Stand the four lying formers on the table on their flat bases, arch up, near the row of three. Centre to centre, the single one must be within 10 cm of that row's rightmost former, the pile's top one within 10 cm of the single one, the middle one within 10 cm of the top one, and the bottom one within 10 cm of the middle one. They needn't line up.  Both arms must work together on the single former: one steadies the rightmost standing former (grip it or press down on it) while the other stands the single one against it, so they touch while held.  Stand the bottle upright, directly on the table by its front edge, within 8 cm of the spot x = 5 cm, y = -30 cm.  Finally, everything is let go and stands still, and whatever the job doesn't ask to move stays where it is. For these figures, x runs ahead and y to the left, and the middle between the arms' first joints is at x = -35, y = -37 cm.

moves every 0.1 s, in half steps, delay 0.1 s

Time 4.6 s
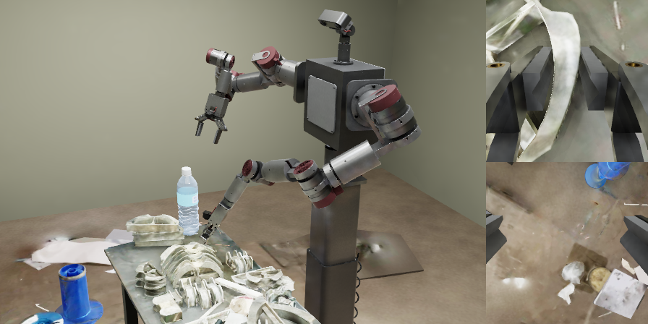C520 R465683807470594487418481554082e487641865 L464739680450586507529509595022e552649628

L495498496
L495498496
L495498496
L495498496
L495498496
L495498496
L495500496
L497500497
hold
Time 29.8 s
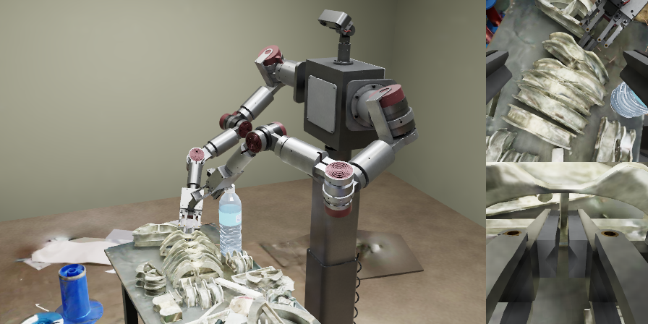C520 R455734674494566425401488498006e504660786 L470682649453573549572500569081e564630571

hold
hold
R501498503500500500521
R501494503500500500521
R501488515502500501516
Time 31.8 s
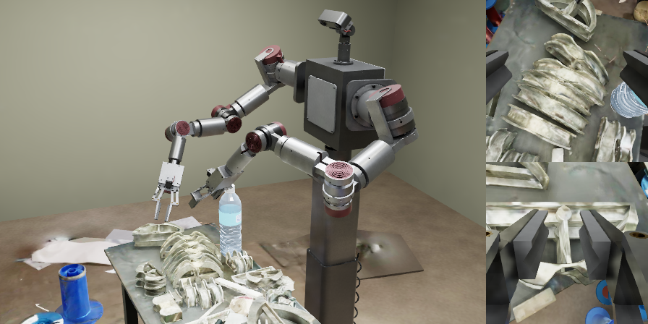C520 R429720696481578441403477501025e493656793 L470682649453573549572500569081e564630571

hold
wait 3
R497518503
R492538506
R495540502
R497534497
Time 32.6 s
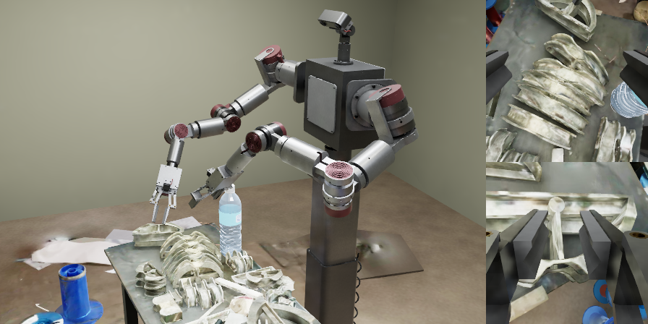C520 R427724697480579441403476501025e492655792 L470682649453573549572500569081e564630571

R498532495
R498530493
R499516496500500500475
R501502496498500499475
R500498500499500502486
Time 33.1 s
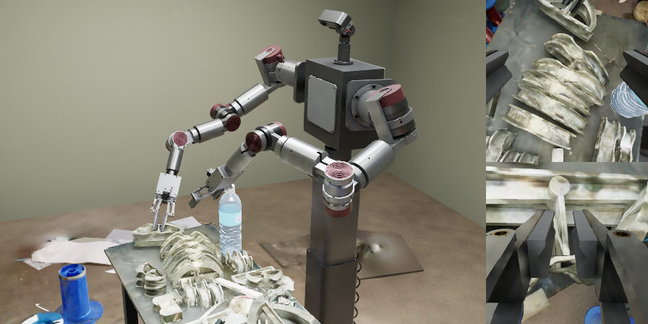C520 R427731697480579442403477501012e492654791 L470682649453573549572500569081e564630571

R500500500500500500491
R500500500500500500491
R500498500500500500491
hold
hold
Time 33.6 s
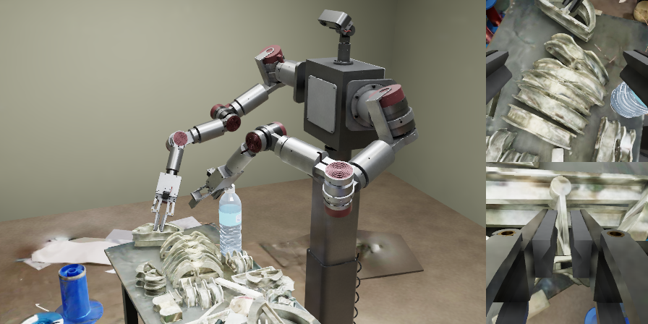C520 R427731697480578441403477501010e492654791 L470682649453573549572500569081e564630571

hold
R502474501
R505450504
R509444503496508492493
R515448501491518482500
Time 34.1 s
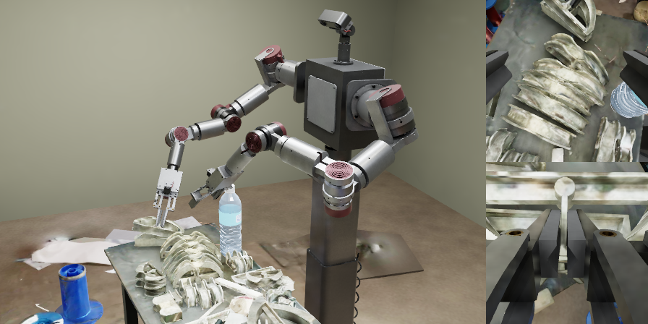C520 R428725697481579441402479503005e493655792 L470682649453573549572500569081e564630571

R522456497484540462500
R532462492478558443500
R539466491476564434496
R542466489478566431496
R542470489479564427496
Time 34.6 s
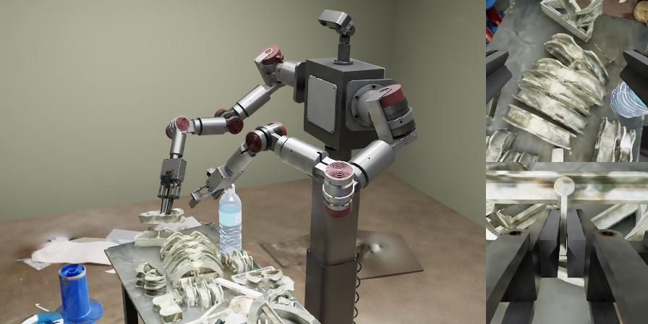C520 R435714696487575436417527548005e495658793 L470682649453573549572500569081e564630571

R543472487482564426496
R541478487484564424496
R543484487484562424496
R541494491487560421496
R541502491488558419496
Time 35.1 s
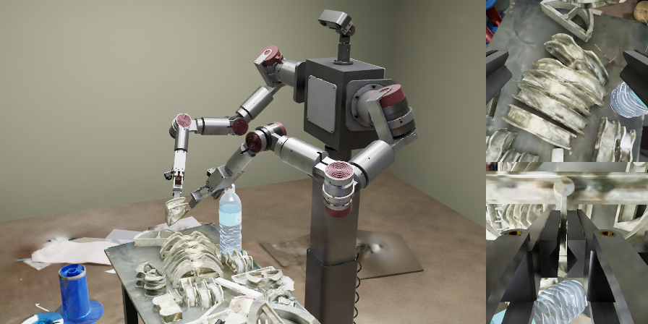C520 R445708693497570428497572570005e500659790 L470682649453573549572500569081e564630571

R539506491491558418496
R541512493493558417496
R539516492496554420496
R539520492498550421496
R531530492497540435496
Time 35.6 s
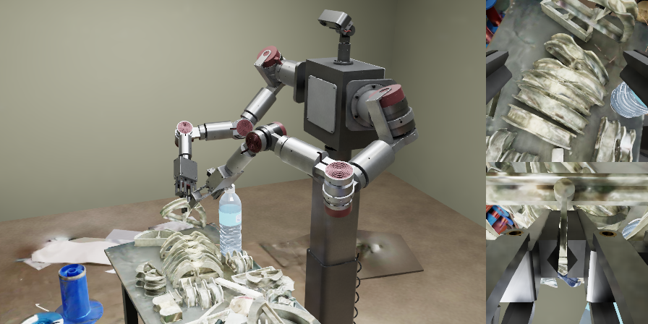C520 R455711692507563423579544543005e505661788 L470682649453573549572500569081e564630571

R524540492499530449496
R518554491501520466496
R510560489500512481496
R505550491500508487496e482498515
R501538496499504491496e478496514
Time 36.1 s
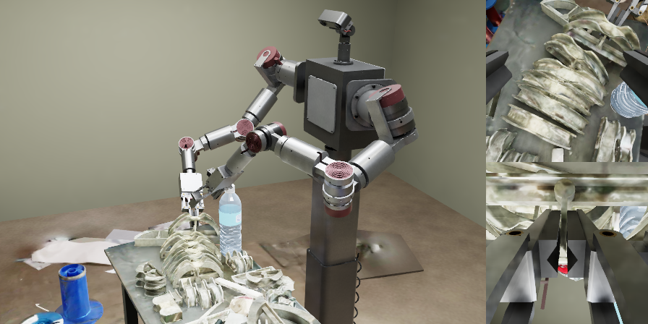C520 R461723689513559420596511524005e506661788 L470682649453573549572500569081e564630571

R496518501
hold
hold
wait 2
R501510498
R501522496497500501496
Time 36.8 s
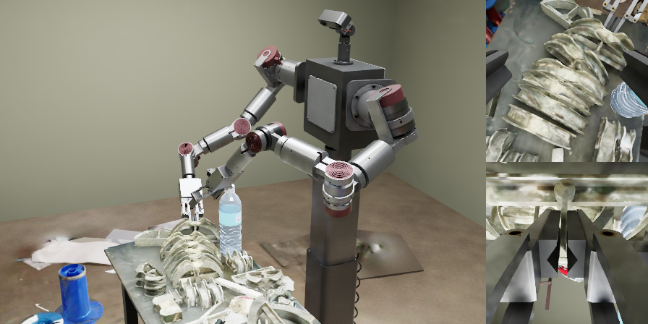C520 R461727689514558420597509523005e503661790 L470682649453573549572500569081e564630571

R501526496497502501496
R497526497498506499496
R495524496499508497496
R493522495499512496496
R496514499501506498496
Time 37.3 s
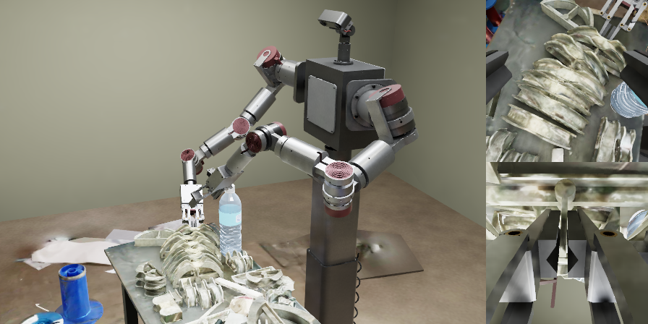C520 R460733687510556418598508518006e503661791 L470682649453573549572500569081e564630571

R502508501
hold
hold
hold
R499500502499500502521
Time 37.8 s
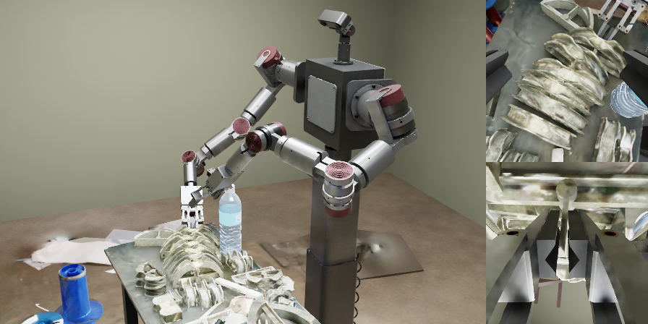C520 R460733687509556418598507516006e503661791 L470682649453573549572500569081e564630571

R499498502499500502521
R500496519501500498516
R499492534
R492490540504502501500
R488488540505504504500
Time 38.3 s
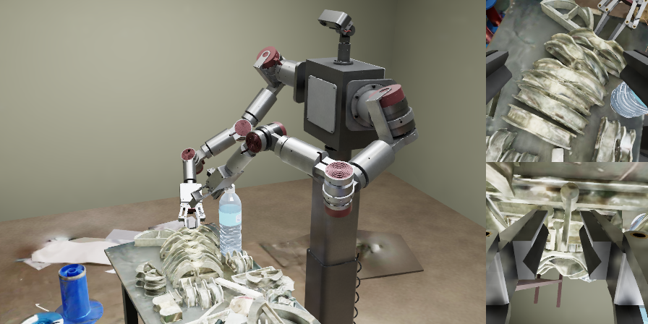C520 R458732692508556418598508516025e505663792 L470682649453573549572500569081e564630571

R466482535518510510500
R445476529529518514500
R431474516534520523500
R425480508536522523500
R417486500538522524500
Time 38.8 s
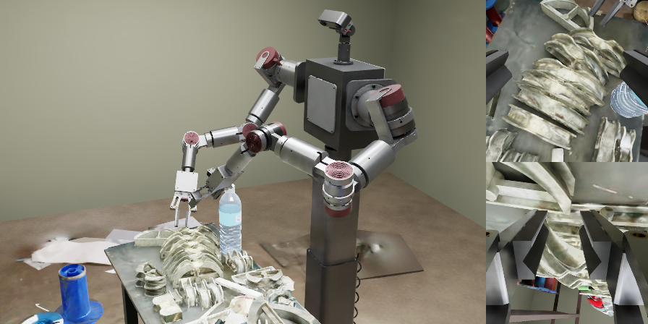C520 R446728700490573433598517504025e511664789 L470682649453573549572500569081e564630571

R414490497539522527500
R432488495531516521500e467458467
R450488493522512516500e466462475
R468494499512506508500
R488494498
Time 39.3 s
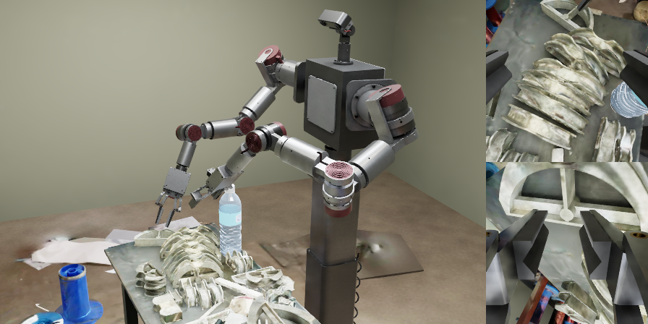C520 R429726699467585458594534495025e506656780 L470682649453573549572500569081e564630571

hold
hold
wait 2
R495518502
R492538504
R492542504
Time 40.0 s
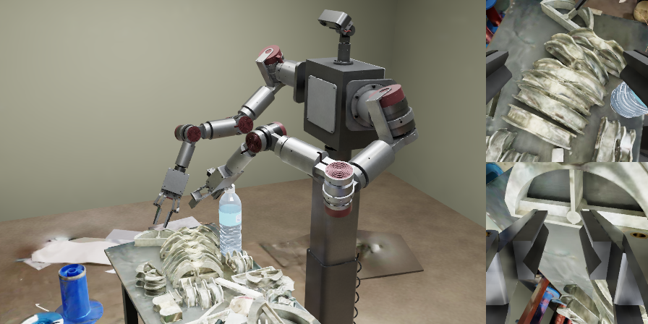C520 R428728699467585459594534495025e504655780 L470682649453573549572500569081e564630571

R496536501
R497532497
R497532497
R496516499500502500475
R498502499500502500475
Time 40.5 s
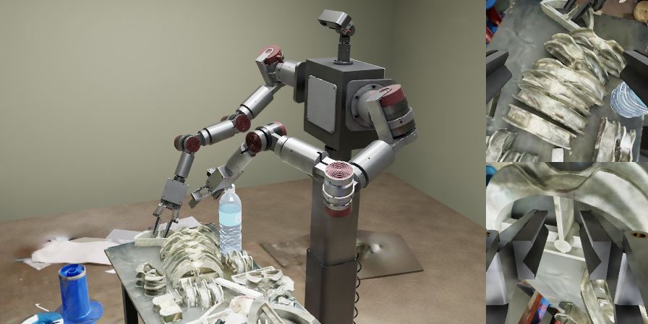C520 R427738699467585459594534495020e502653781 L470682649453573549572500569081e564630571

R499498497500500500486
R500500500500500500491
R500500500500500500491
R500500500500500500491
R502474501
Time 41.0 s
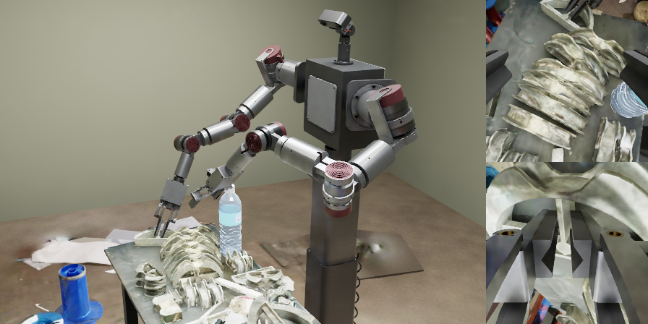C520 R426738699467585459594534495010e502653780 L470682649453573549572500569081e564630571

R506448502
R509440503500496500492
R509440503499494502495
R513452505502470511500
R521464505505444521500
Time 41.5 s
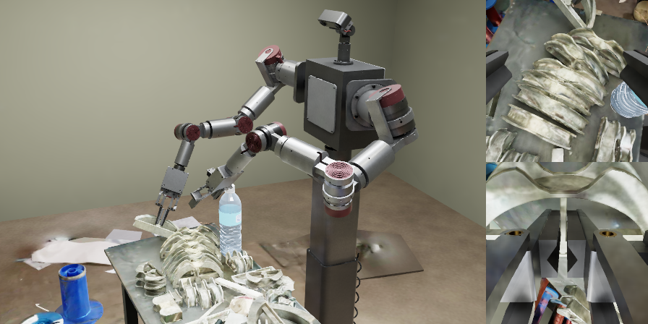C520 R428725700467584458593537501005e504656781 L470682649453573549572500569081e564630571

R530480513506426530500
R531486513507412541496
R533490516506410544496
R532488518502410547496e482530574
R530490517498412552496e483528577
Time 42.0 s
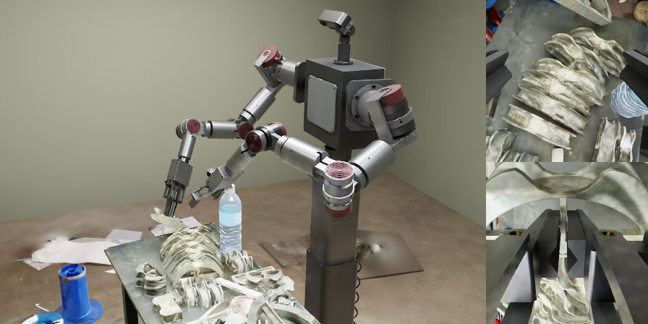C520 R437719702479578441546562564005e505664793 L470682649453573549572500569081e564630571

R528492518495416556496
R531492513492418559496
R532494511491420561496
R533498509488424564496
R534498506483426566496
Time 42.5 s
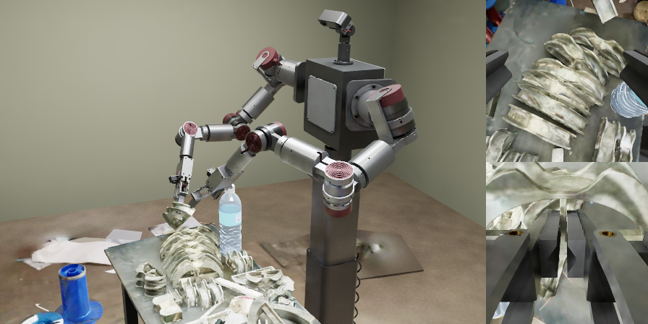C520 R446716704493565424450563559005e503669808 L470682649453573549572500569081e564630571

R537502504480430569496
R535500504479434571496
R534506499479442567496
R531510496478448562496
R526526486481464546496
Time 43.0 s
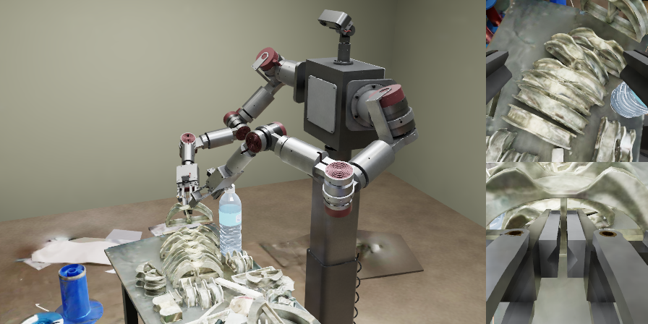C520 R454717704506549413401512499005e503671814 L470682649453573549572500569081e564630571

R520540479484476533496
R516538478489484519496
R511530481495492509496
R505514487
R502500494
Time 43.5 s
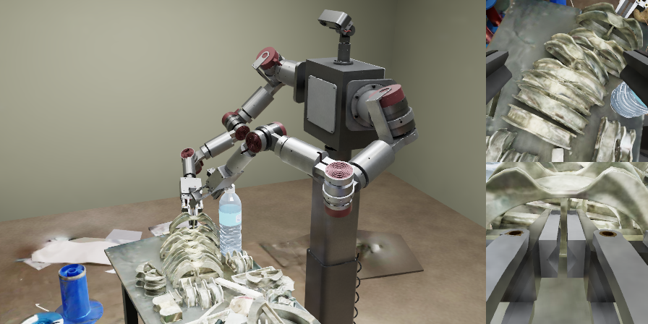C520 R459726701512543411403487481005e502669810 L470682649453573549572500569081e564630571

hold
hold
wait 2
R499510497
R499522496503500499496
R500522494
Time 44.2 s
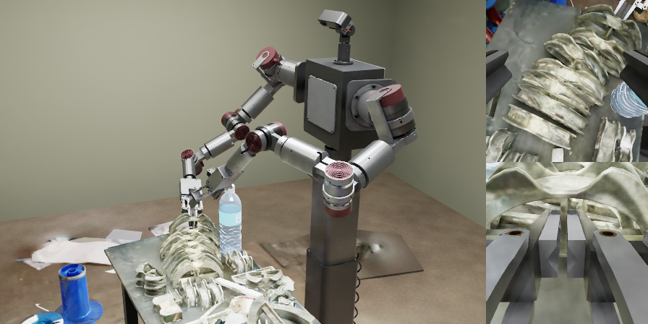C520 R459728701512543411403487481005e501669809 L470682649453573549572500569081e564630571

R501522492
R496518492501504498496
R494516492501508496496
R494518492501510496496
R494518492501510496496
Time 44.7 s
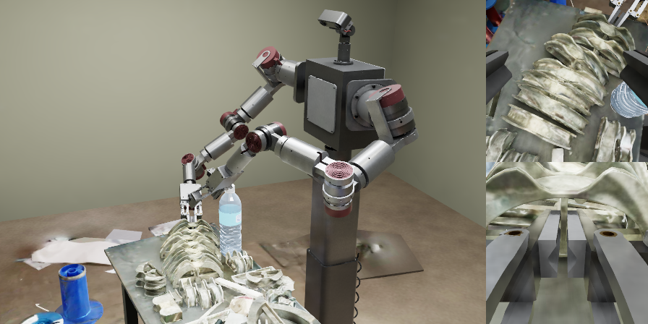C520 R457732698509544411402489485005e501667806 L470682649453573549572500569081e564630571

R499512496
R503504499
hold
hold
hold
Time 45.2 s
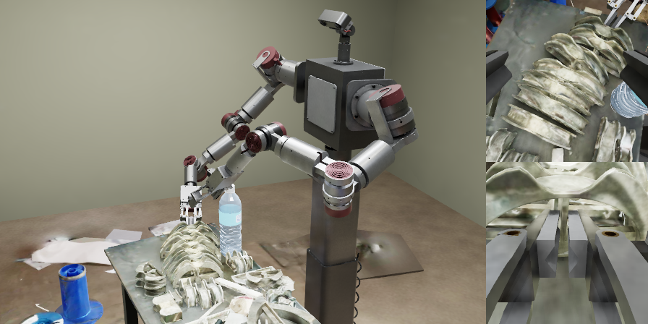C520 R457733697506543410401491489006e502668805 L470682649453573549572500569081e564630571

R500502500500500500521
R500500500500500500521
R498494516500500500516
R498492531
R498492542
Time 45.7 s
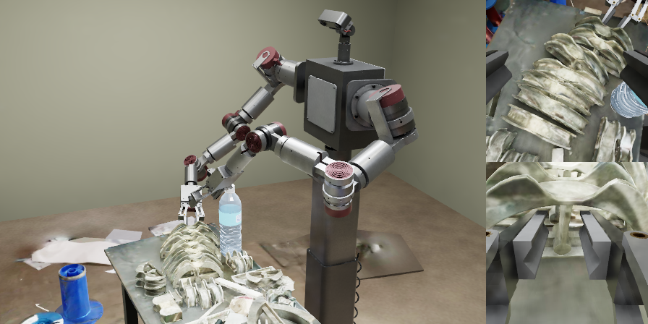C520 R457733699506544410401490489025e503669807 L470682649453573549572500569081e564630571

R497490544
R497470552
R496448560
R496440566
R495438568
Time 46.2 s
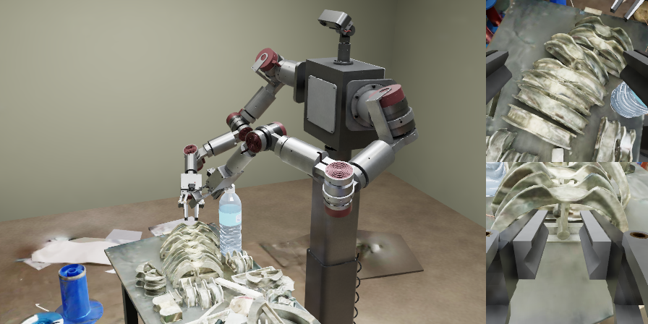C520 R456724711506543410401491489025e506673819 L470682649453573549572500569081e564630571

R496452554
R497468539
R497484520
R500496506
hold
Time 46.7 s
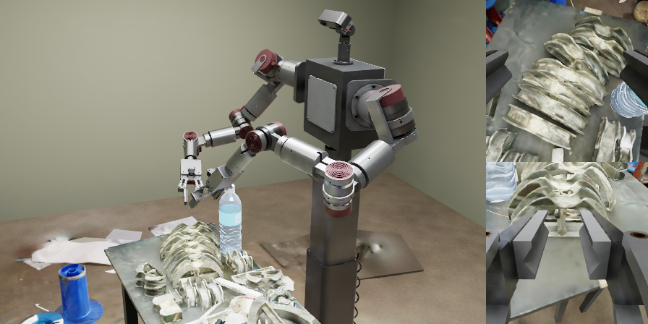C520 R455715721506544410401490488025e507674828 L470682649453573549572500569081e564630571

hold
hold
hold
hold
hold
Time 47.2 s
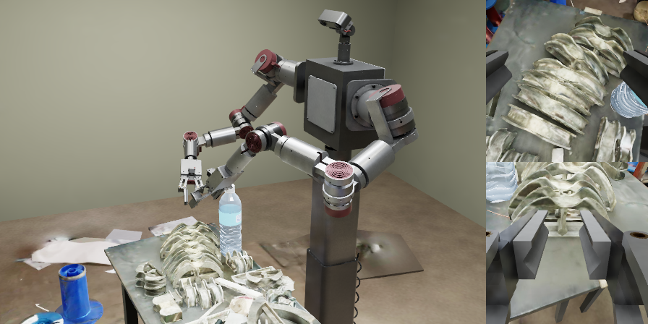C520 R455715721506544410401490489025e507674828 L470682649453573549572500569081e564630571

hold
hold
hold
hold
hold
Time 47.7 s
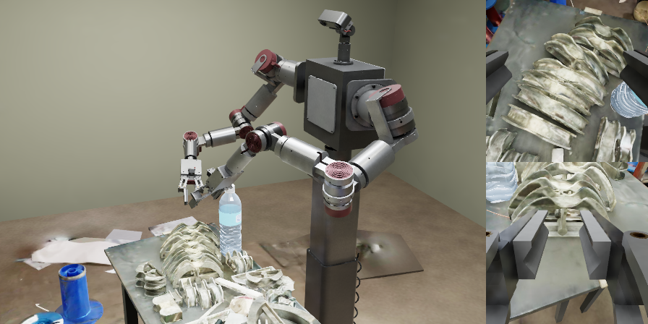C520 R455715721506544410401490489025e507674828 L470682649453573549572500569081e564630571

hold
hold
hold
hold
hold
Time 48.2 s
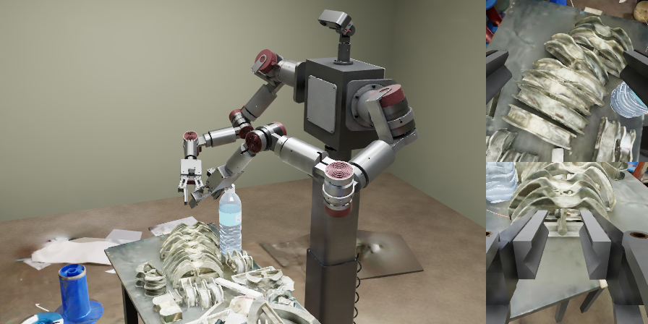C520 R455715721506544410401490489025e507674828 L470682649453573549572500569081e564630571

done
